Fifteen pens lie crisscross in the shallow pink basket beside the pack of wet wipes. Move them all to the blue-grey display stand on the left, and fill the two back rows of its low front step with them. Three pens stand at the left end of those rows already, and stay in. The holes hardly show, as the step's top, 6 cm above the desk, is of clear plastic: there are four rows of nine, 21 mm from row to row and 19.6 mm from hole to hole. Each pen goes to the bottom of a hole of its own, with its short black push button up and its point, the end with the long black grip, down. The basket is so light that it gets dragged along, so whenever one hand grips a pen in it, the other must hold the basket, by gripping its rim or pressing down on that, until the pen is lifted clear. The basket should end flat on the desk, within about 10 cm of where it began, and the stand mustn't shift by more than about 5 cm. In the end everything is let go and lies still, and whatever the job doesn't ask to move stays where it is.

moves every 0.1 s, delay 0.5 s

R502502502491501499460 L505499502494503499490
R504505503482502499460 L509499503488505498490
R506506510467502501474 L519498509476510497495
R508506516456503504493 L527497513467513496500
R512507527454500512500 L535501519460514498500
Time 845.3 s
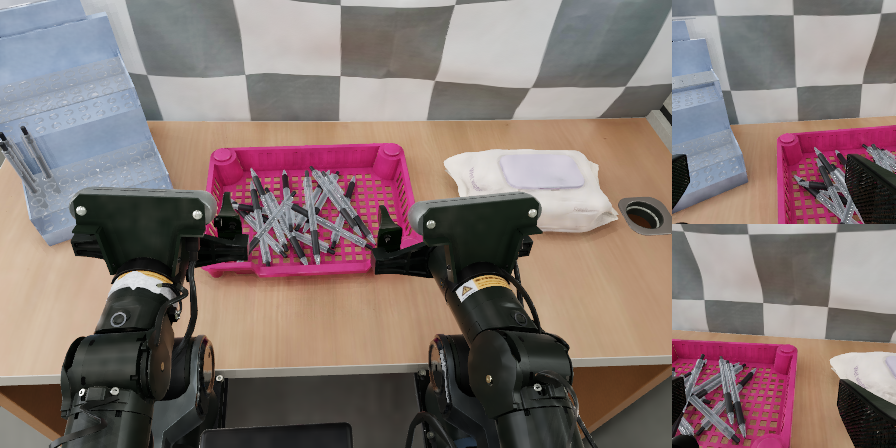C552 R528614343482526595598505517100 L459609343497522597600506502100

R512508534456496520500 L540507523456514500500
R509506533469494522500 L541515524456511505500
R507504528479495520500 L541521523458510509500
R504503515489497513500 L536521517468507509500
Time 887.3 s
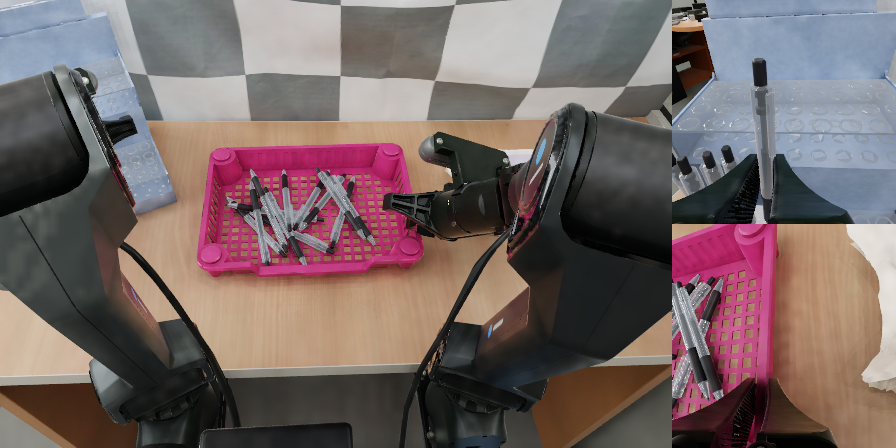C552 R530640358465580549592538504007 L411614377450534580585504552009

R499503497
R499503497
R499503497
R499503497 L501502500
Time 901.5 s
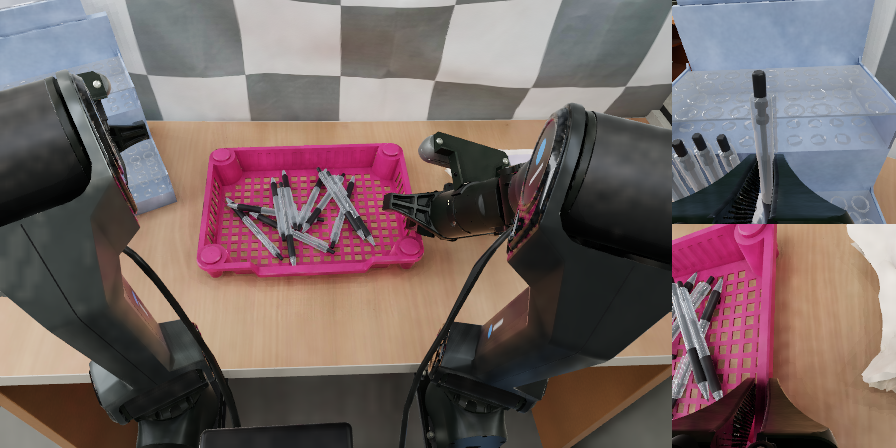C552 R530640358465580549592538504007 L416615378457537582589503545009

R499503497 L497485506505500503500
R499503497 L499490504504500502500
R499503497
R499503497 L502504498
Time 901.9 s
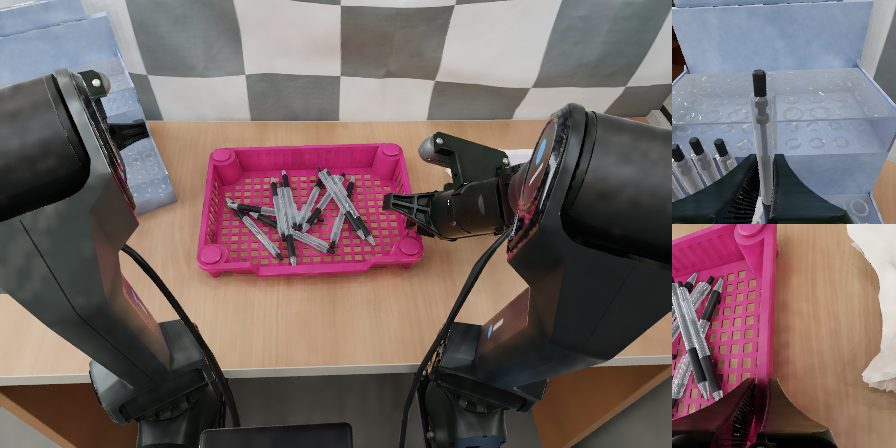C552 R530640358465580549592538504007 L416614379457536583589503545009

R499503497 L502505498
R499503497 L502505498
R500503497 L501505498
R500503497 L501505498
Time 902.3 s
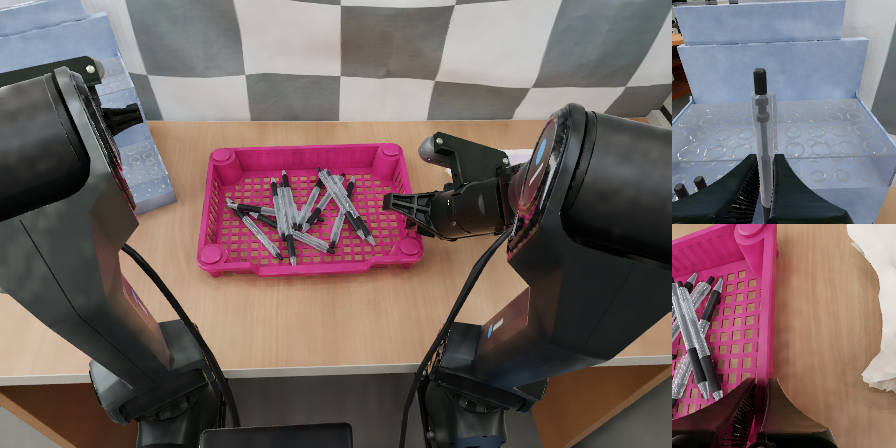C552 R530640358465580549592538504007 L414609381456529585589503545009

R499503497 L501504498
R499503497 L501504498
R499503497 L500503499
R499503497
R499503497
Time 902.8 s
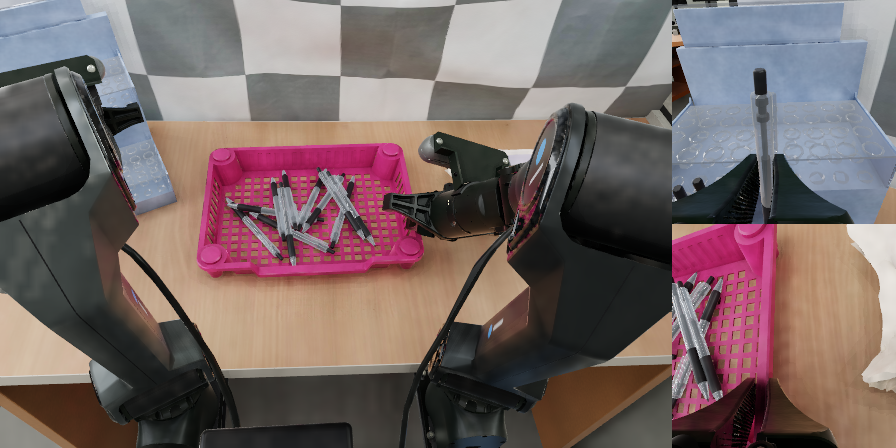C552 R530640358465580549592538504007 L415609381456529585589503545009

R499503497
R500503497 L502502500
R499503497 L504505500499499501500
R499503497 L504505500
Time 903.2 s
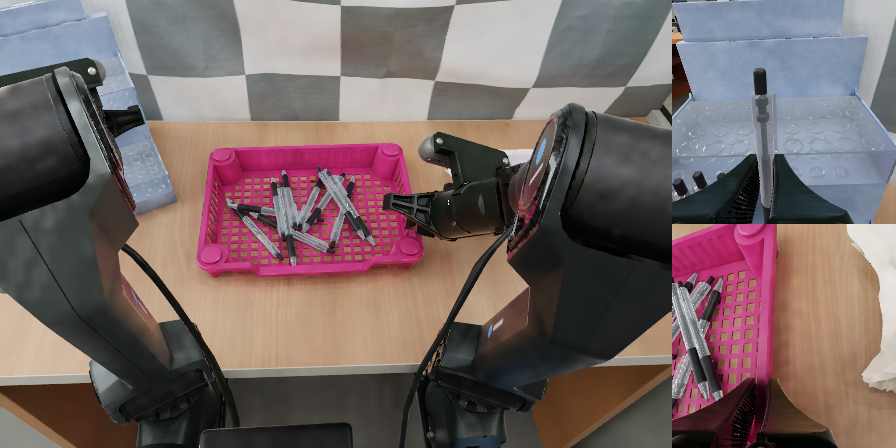C552 R530640358465580549592538504007 L415610381456530585589503545009

R499503497 L501505500
R500503497 L499504500
R499503497 L499504501
R499503497 L499505501
R499503497 L499508500
R499503497 L499511499
R499503497 L500513498500500499500
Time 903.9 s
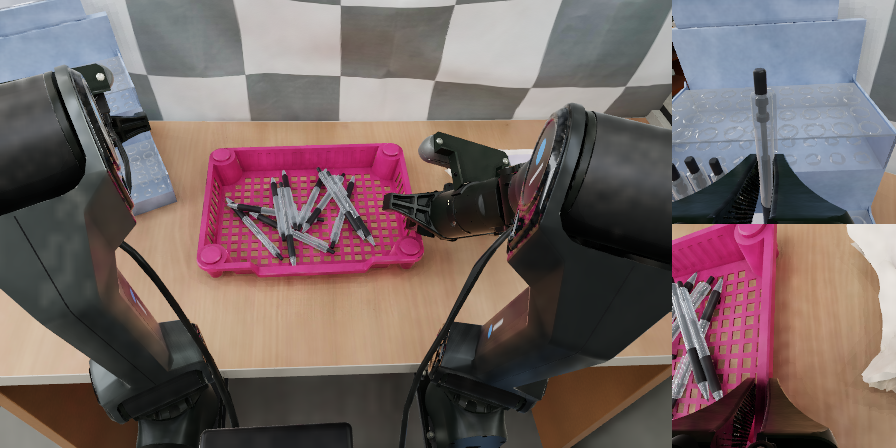C552 R530640358465580549592538504007 L416613380455532584589504546009

R499503497 L500515497
R499503497 L500512498501500498500
R499503497 L499511498
R499503497 L499510498
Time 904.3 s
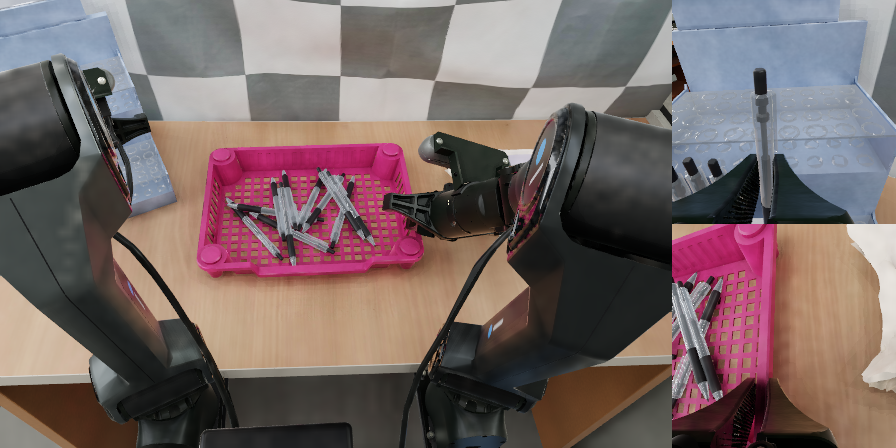C552 R530640358465580549592538504007 L415613381455529584589505546009

R500503497 L499510498501500498500
R499503497 L499507499
R499503497 L499506499
R499503497 L500507499502500498500
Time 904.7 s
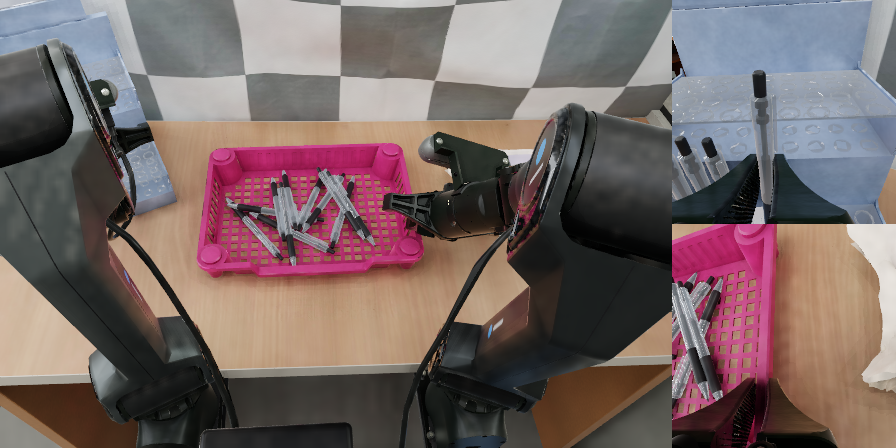C552 R530640358465580549592538504007 L416618380455530584589503546009

R499503497 L499508499503500498500
R499503497 L499508500503500498500
R499503496 L499507500503501498500
R499503497 L499507500502501498500
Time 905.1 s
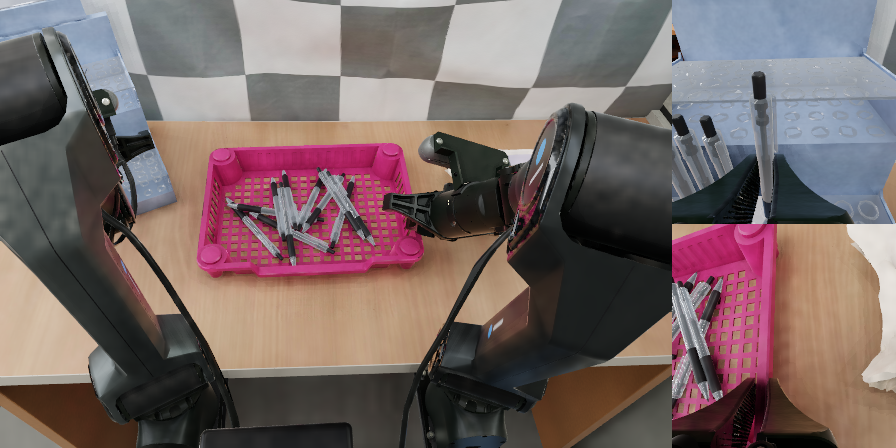C552 R530640358465580549592538504007 L415621380455531584589502546009

R499503497 L499506500503501498500
R499503497 L500506500503500498500
R499503497 L500504500503500498500
R499503497
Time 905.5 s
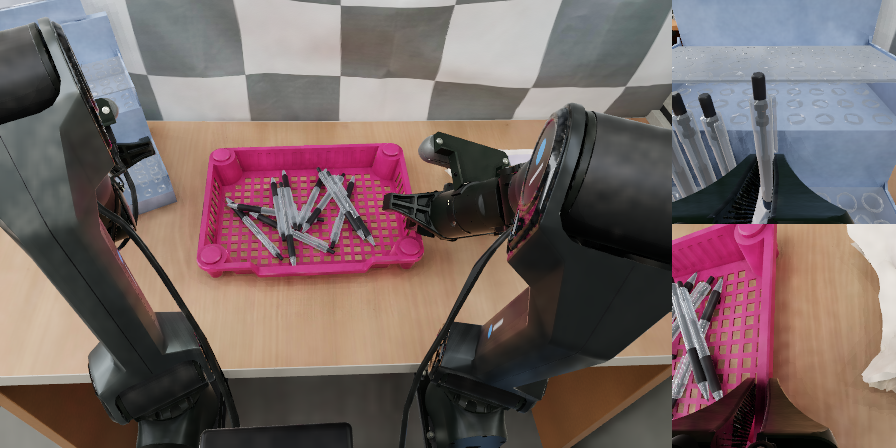C552 R530640358465580549592538504007 L415624380456531584588500547009

R500503497
R500503497
R499503497
R499503497
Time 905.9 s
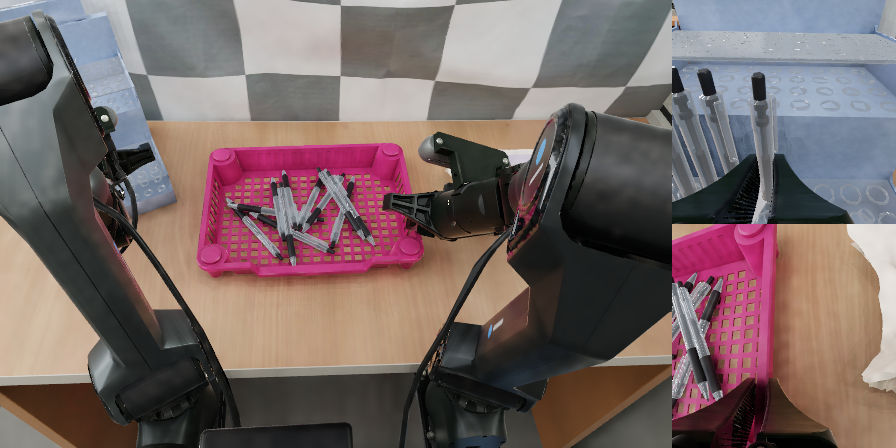C552 R530640358465580549592538504007 L414626380456531585588498547009

R499503497
R499503497
R499503497
R499503497 L500500500500500500505
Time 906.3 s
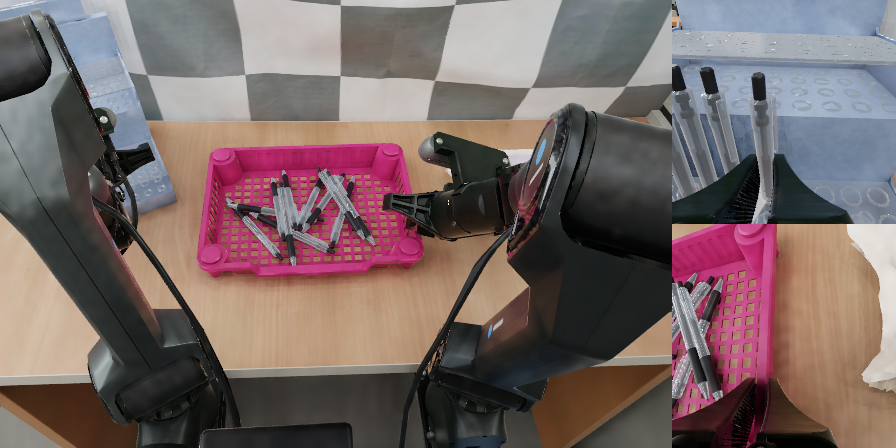C552 R530640358465580549592538504007 L414626380456530585588496547009

R499503497 L500500500500500500505
R500503497
R499503497
R499503497
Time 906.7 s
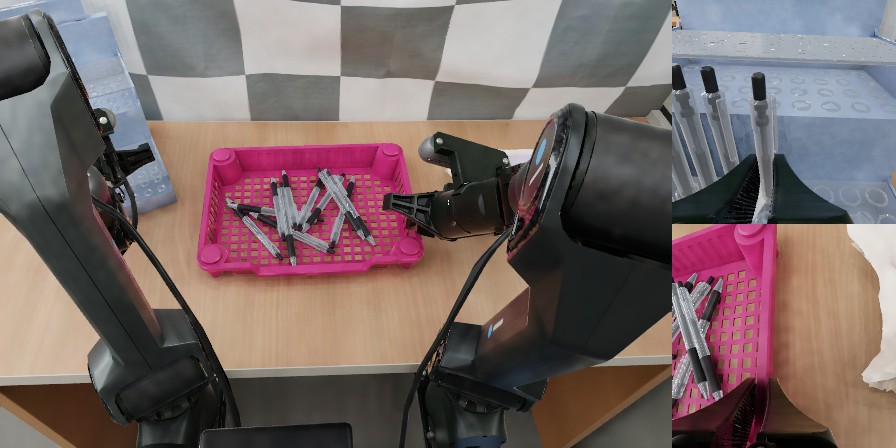C552 R530640358465580549592538504007 L414626380457530585588496546009

R499503497
R499503497 L505495491
R500503497 L510491481
R499503497 L527489477496502493517
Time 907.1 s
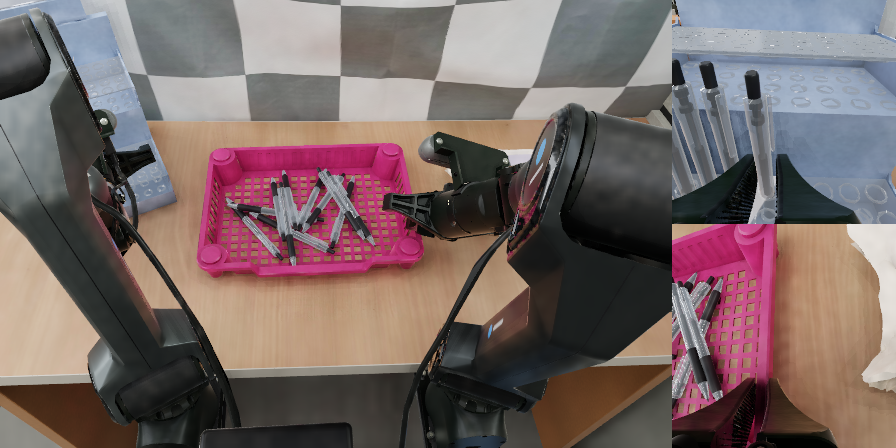C552 R530640358465580549592538504007 L415627380457530585588496546012

R499503497 L541490478492503485517
R499503497 L556498485486505476538
R499503497 L564505489482506470531
R499503497 L572508493476507465516
R499503497 L579506498473508463500
R499503497 L588503500467510464500
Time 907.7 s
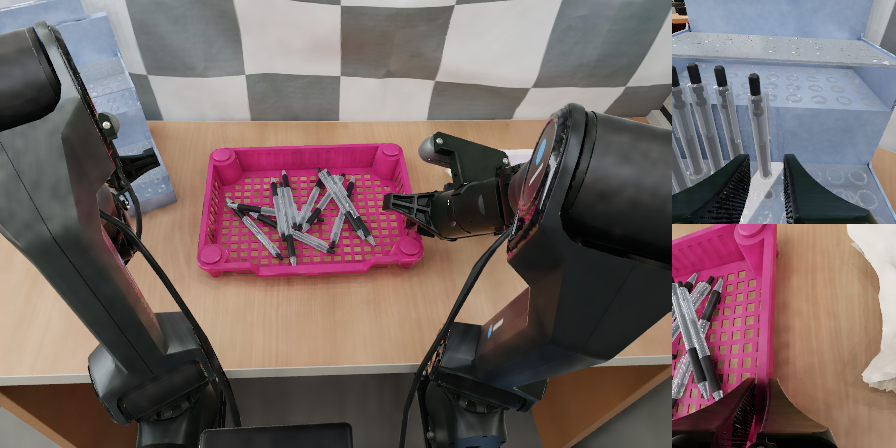C552 R530640358465580549592538504007 L422623374461534585589492544029

R499503497 L594500500463512466500
R500503497 L596499499458514471500
R500503497 L598499497456516475500
R499503497 L597499492455517480500
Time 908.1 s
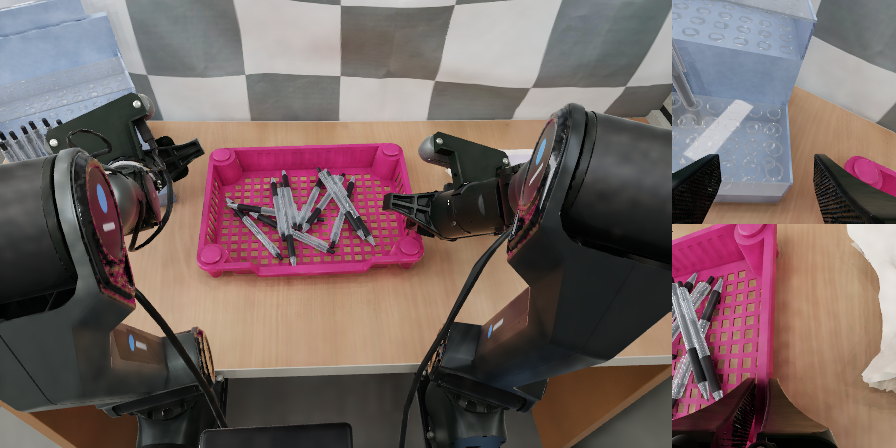C552 R530640358465580549592538504007 L444626372485564575587472541059

R499503497 L594499487455517483500
R500503497 L575498485462515488500
R499503497 L558497484470512492500
R499503497 L533496487483508496500
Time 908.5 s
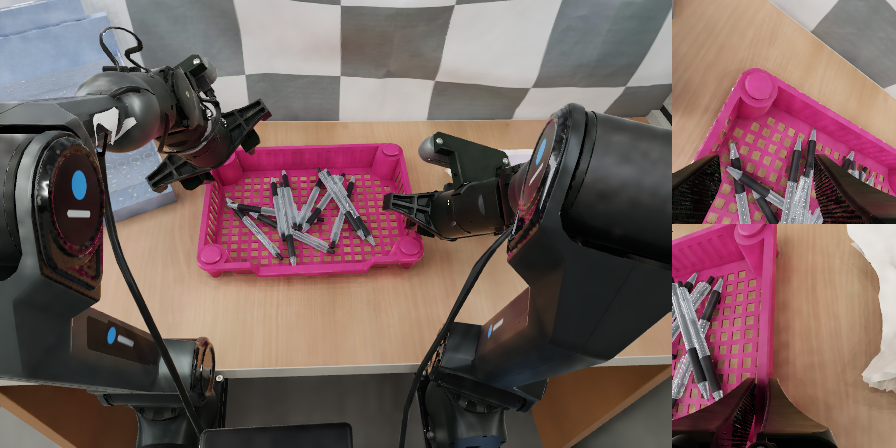C552 R530640358465580549592538504007 L474626374519589541582462544059

R499503497 L517495491491504497500
R499503497 L508495495496502498500
R499503497 L505495497498501498500
R499503497 L505495497
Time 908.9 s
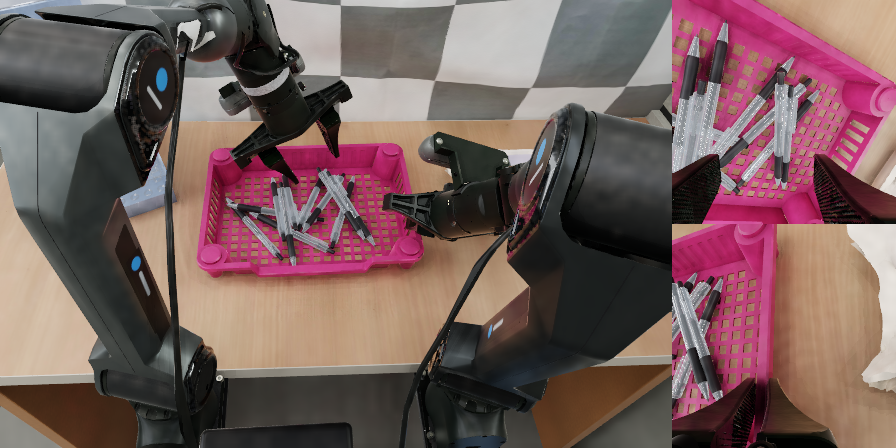C552 R530640358465580549592538504007 L499628372535593496584470545059

R499503497 L505495497
R499503497 L505496498
R499503497 L503497498
R500503497 L502498499
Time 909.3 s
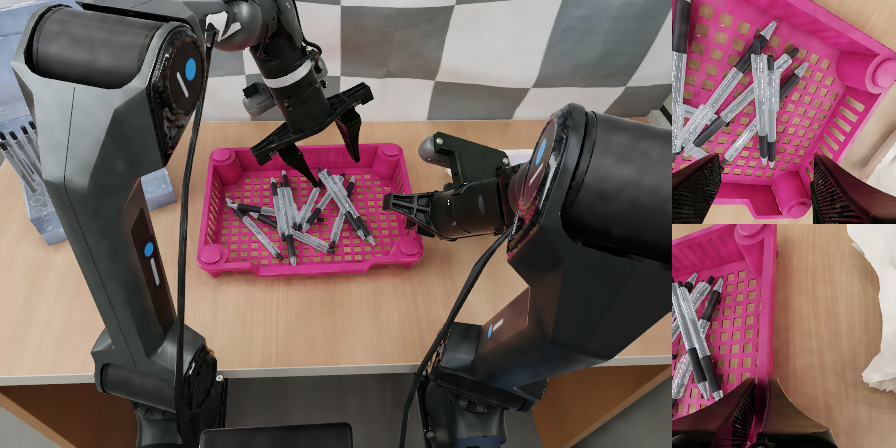C552 R530640358465580549592538504007 L502628371536593489585472545059

R499503497
R499503497
R499503497
R499503497
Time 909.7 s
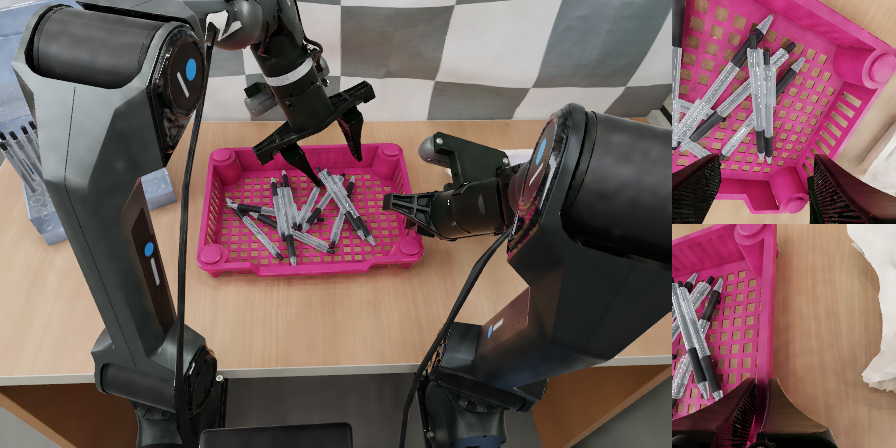C552 R530640358465580549592538504007 L503627371537592488585471545059

R499503497 L489504496506499505460
R499503497 L477508492512497511460
R499503497 L460513487524496517475
R499503497 L447515488535497521494
R500503497 L448512487541501518500
R500503497 L455508487542505515500
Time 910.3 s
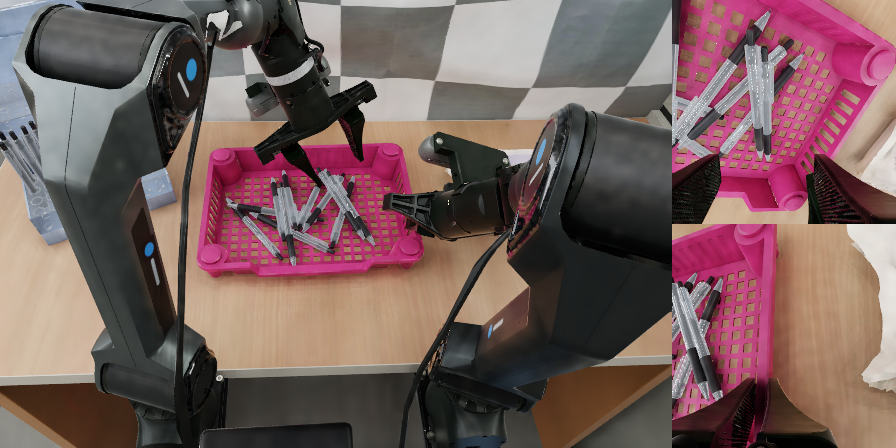C552 R530640358465580549592538504007 L503627370537592488585472545045

R499503497 L472515490535507509500
R499503497 L486523493527507505500
R499503497 L498525498516506501500
R499503497 L504522500509504499500
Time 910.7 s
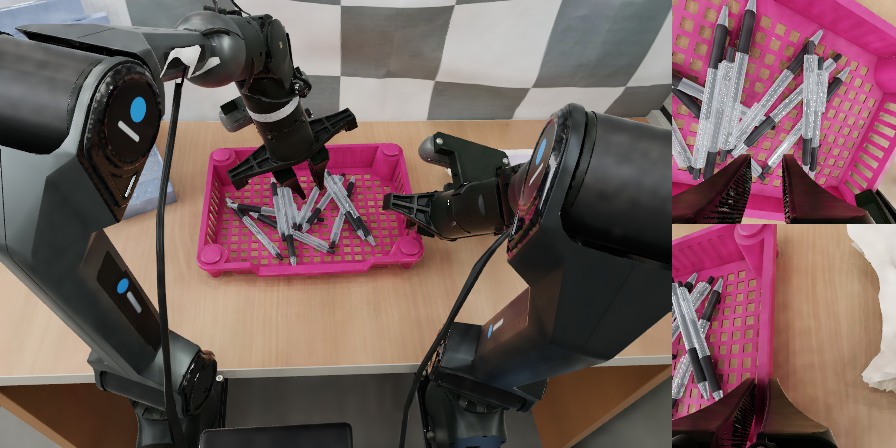C552 R530640358465580549592538504007 L489631362518597517589476539019

R499503497 L506516502505503499500
R499503497 L505514500
R500503497 L503509499
R499503497 L502506499
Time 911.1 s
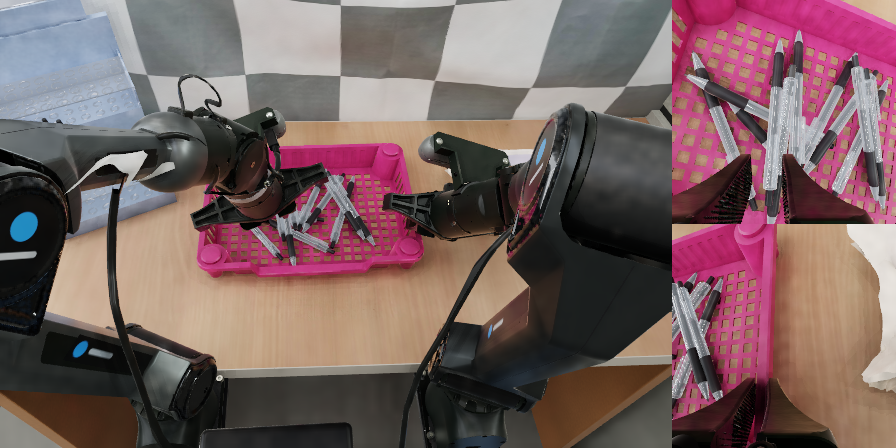C552 R530640358465580549592538504007 L481637358511589545593475527019

R499503497 L501504499
R499503497 L501504498
R499503497 L501504498
R499503497 L501504498
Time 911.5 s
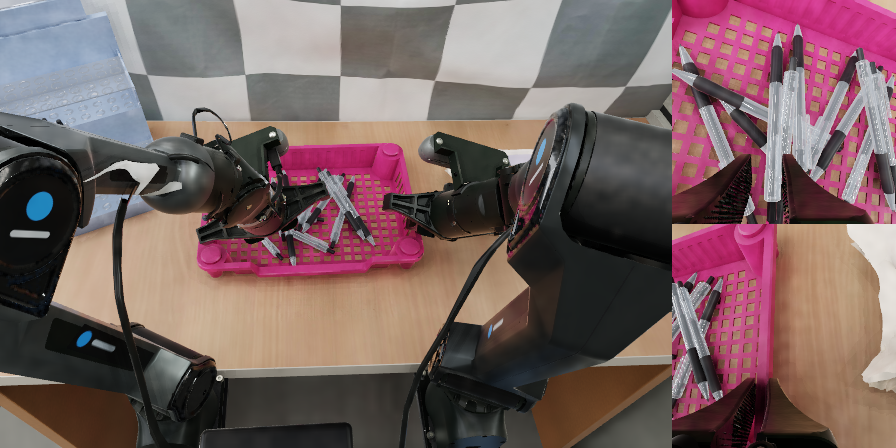C552 R530640358465580549592538504007 L483641358512587548593473526019

R499503497 L501503499
R500503497
R500503497
R499503497
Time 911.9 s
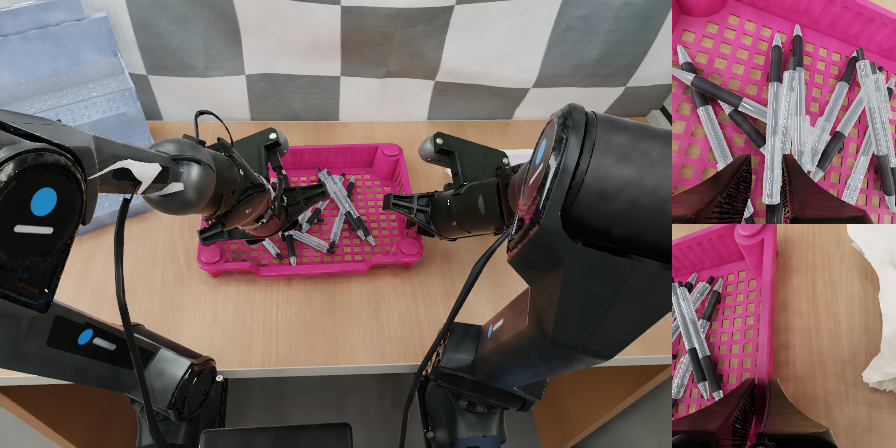C552 R530640358465580549592538504007 L483641358513587548593473525019

R499503497
R499503497 L500500500499500500488
R499503497 L500500500499500500488
R500503497 L500500500500500500495
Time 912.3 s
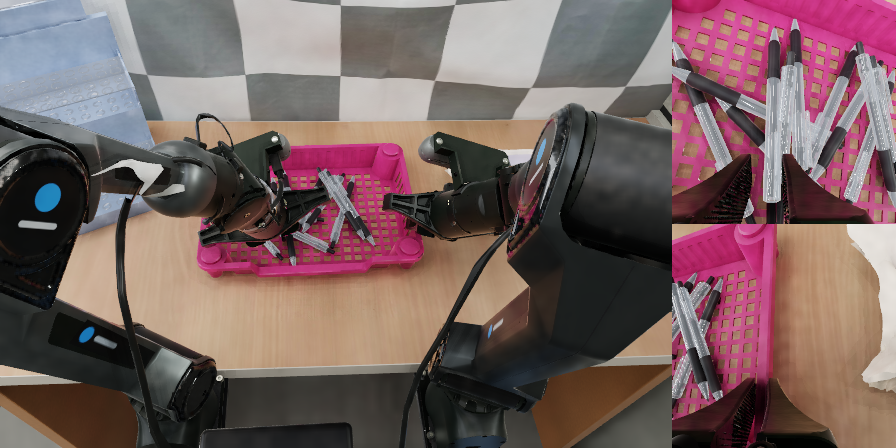C552 R530640358465580549592538504007 L483642358513587548593473523019

R499503497
R499503497
R499503497
R499503497 L499491501
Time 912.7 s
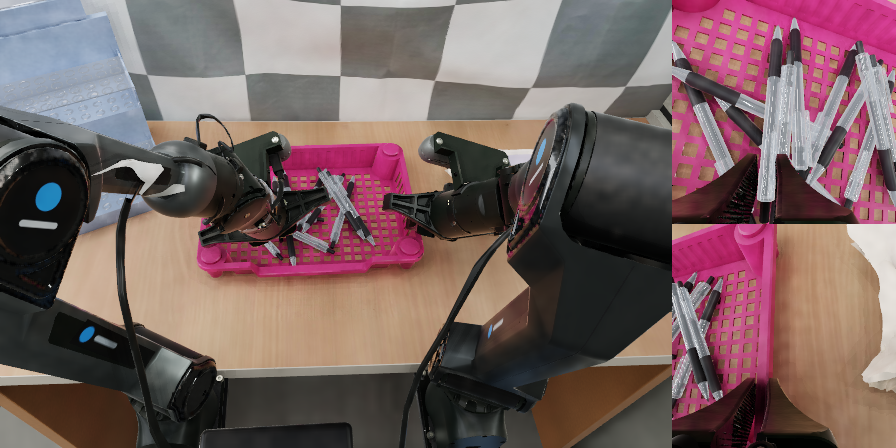C552 R530640358465580549592538504007 L483642358514587548594473522010

R500503497 L499483503
R499503497 L500470503
R499503497 L501461503
R500503497 L496457504503506505500
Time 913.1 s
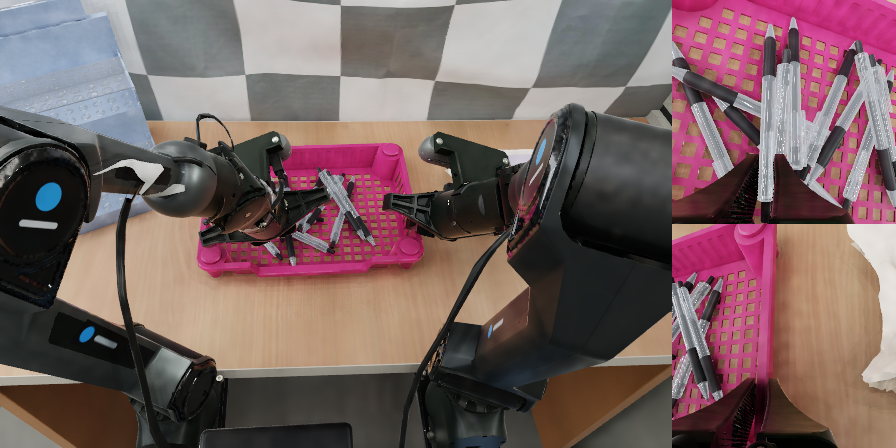C552 R530640358465580549592538504007 L483642358514587548593473523009

R499503497 L491457505504512511500
R499503497 L482464510505522522500
R499503497 L475471515506530530500
R499503497 L469475517505535537500
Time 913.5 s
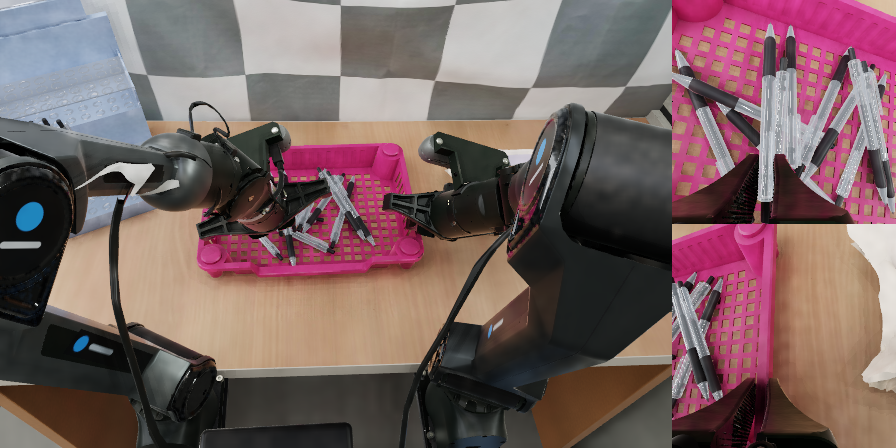C552 R530640358465580549592538504007 L483636359513587547594473523009

R499503497 L465476519504537540500
R499503497 L463476519501536541500
R499503497 L461477518499535542500
R499503497 L459477517495534543500
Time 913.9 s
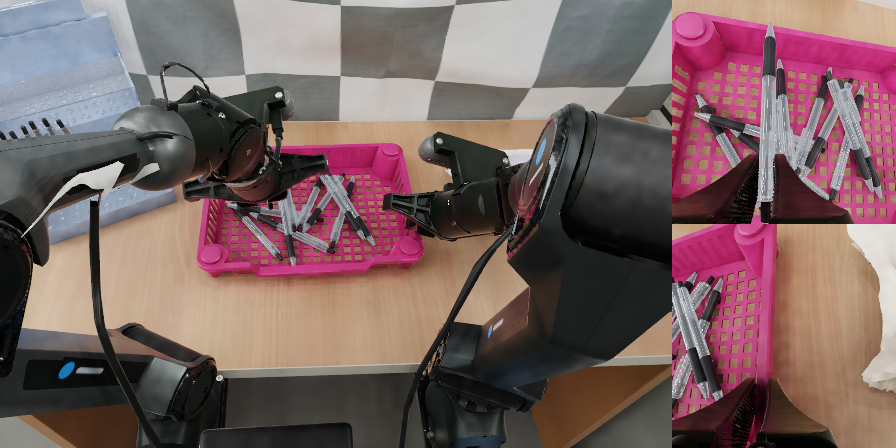C552 R530640358465580549592538504007 L479625361506587548600491504009

R499503497 L458477516493532544500
R500503497 L457477515489531544500
R499503497 L456477515486530544500
R499503497 L455477514482528543500
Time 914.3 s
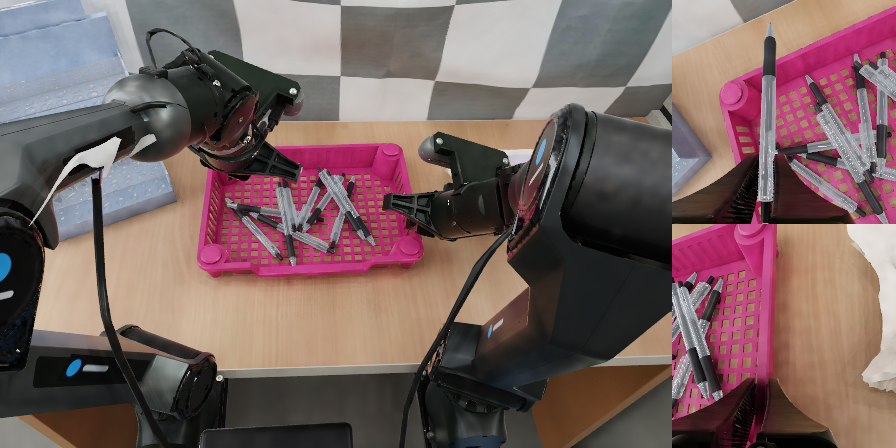C552 R530640358465580549592538504007 L469618367489585551587533463009

R499503497 L455477513480526543500
R500503497 L455477511476525542500
R499503497 L455476510474524541500
R499503497 L455475509471522540500
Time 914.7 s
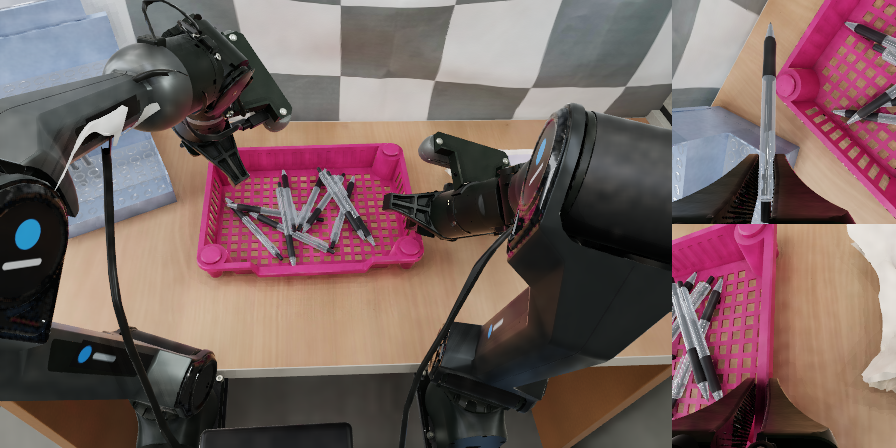C552 R530640358465580549592538504007 L456613372468581549545559433009

R499503497 L456475508469520540500
R499503497 L457481510470516535500
R499503497 L457485511472513531500
R499503497 L463495512482508520500
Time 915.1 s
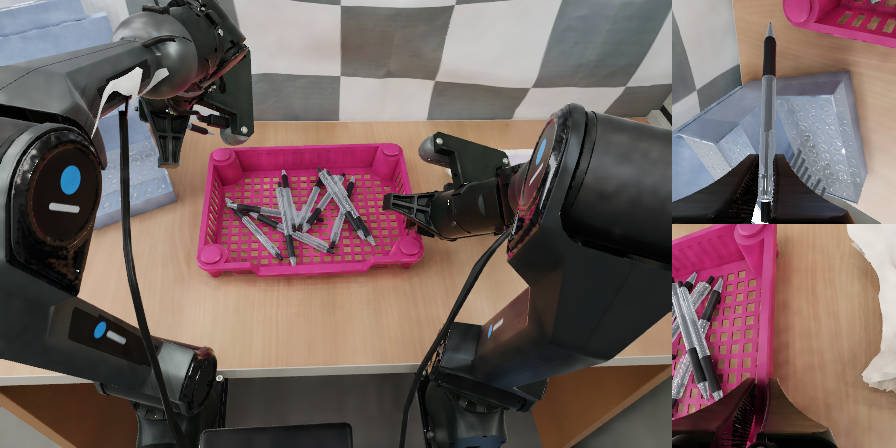C552 R530640358465580549592538504007 L442607376447573543495548412009

R500503497 L470503511490504512500
R499503497 L482502508497502505500
R499503497 L493499507
R499503497 L498496504
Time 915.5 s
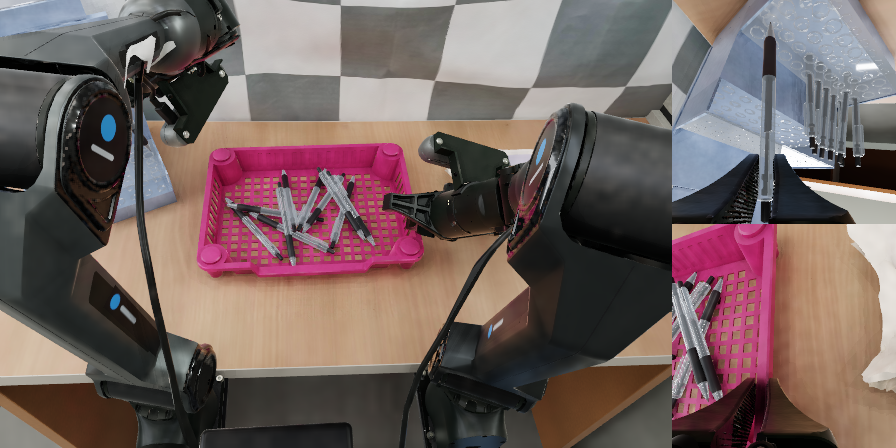C552 R530640358465580549592538504007 L429603379429562534464509407009

R499503497 L499495503
R499503497 L499495502
R500503497 L499495502
R500503497 L499496502
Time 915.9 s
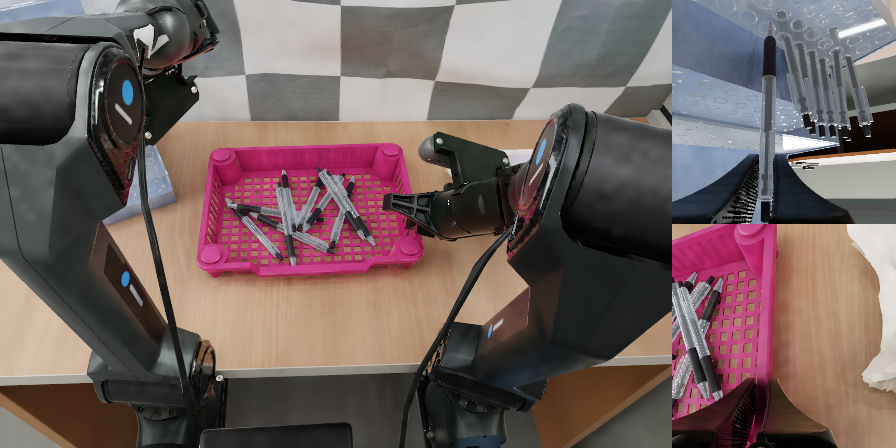C552 R530640358465580549592538504007 L421605381425558530461497408009

R499503497 L499497502
R499503497 L500497501
R499503497 L500498501
R499503497
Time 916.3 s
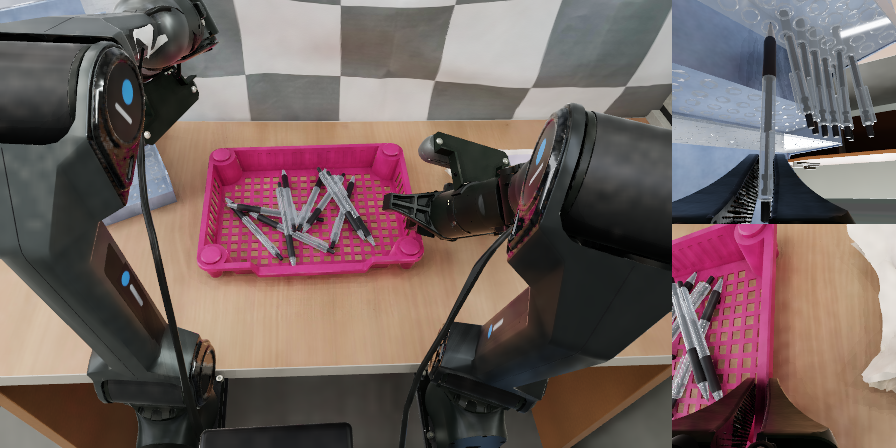C552 R530640358465580549592538504007 L421605382424558530461497408009

R500503497
R499503497
R499503497
R499503497 L500501501499507503500
